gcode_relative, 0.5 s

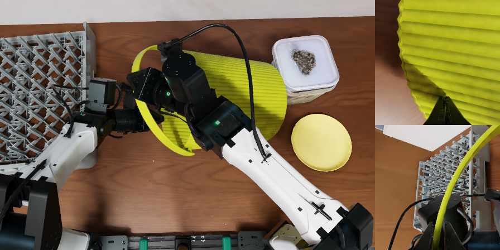R 359 93 333, 53 75 -39, 11 -52 -85, 8. L 340 54 129, 20 -79 -59, -19 -62 76, 0. Camera 66 -15 885, 32 -1 -95, -3 -100 0

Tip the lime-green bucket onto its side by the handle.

T1 G91 G1 X10.9 Y12.9 Z-35.7 A-4.4 B2.6 C0.8 S0.0
T2 G91 G1 X-11.6 Y32.3 Z15.4 A0.0 B0.6 C-0.3 S0.0
